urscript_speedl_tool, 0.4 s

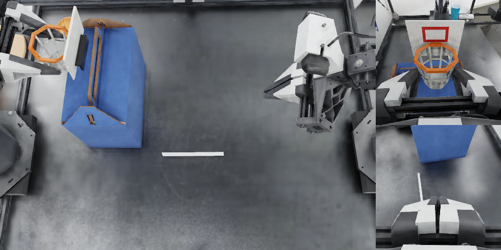R 129 541 229, -67 73 12, 18 0 98, 0. L -233 497 286, 93 36 -7, -7 0 -100, 56. Camera 781, -2 95 30, 100 2 0

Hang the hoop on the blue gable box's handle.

speedl(in_tool([0.000, 0.000, 0.000, 0.00, 0.00, 0.00]), a=5) # right
rq_move(255) # right
speedl(in_tool([-0.045, -0.024, 0.009, 0.08, 0.15, 0.03]), a=5) # left
rq_move(111) # left
